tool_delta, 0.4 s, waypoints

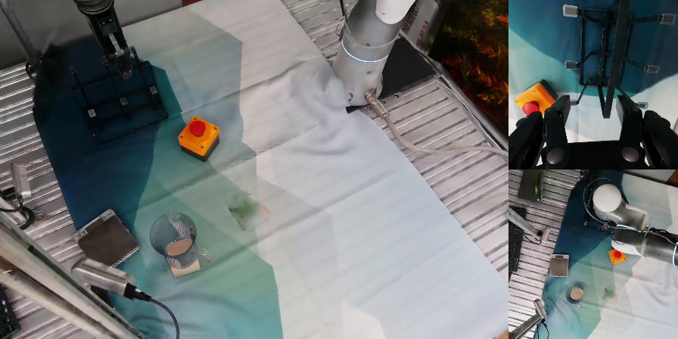R -277 781 673, 0 100 6, -52 -5 85, 54. Camera 998, 3 88 47, 100 -3 0

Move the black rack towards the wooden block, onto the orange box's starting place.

R501527500505503509499
